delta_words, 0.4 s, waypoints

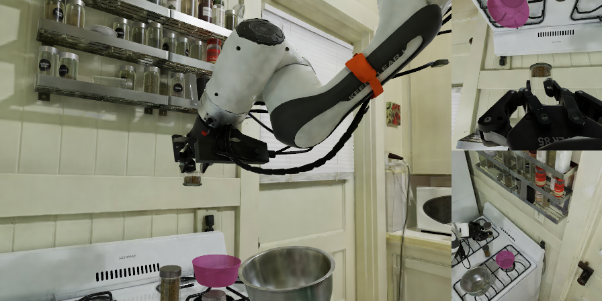R -74 -21 670, -36 55 75, -90 0 -43, 42. Camera 278, 0 -9 100, 100 -1 0

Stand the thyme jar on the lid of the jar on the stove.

R left 36 down 106 near 40 tipnear 1 close 39
